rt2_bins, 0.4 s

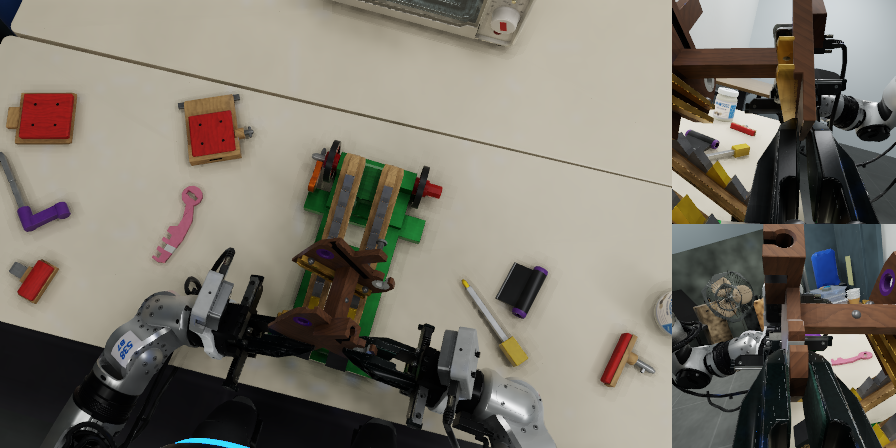R 192 -48 161, 11 98 18, 96 -6 -27, 7. L 188 3 141, 3 -94 33, -96 6 26, 4. Camera 143 -40 808, 25 6 -97, 23 -97 0

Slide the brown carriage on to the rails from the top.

0 128 127 128 128 128 127 193 128 128 128 128 128 128 255
